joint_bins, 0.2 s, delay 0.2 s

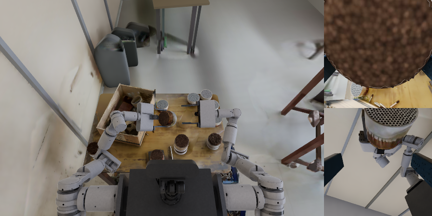R joints -57 93 112 -69 82 112 68, 470 -100 392, -5 100 3, -84 -2 -53, 94. L joints -123 -98 126 -109 -38 84 48, 480 18 333, 25 -80 -54, -88 4 -47, 91. Camera -121 28 1362, 55 0 -84, -1 -100 -1

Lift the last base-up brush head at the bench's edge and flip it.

158 109 121 145 122 140 116 255 128 128 128 128 128 128 128 236
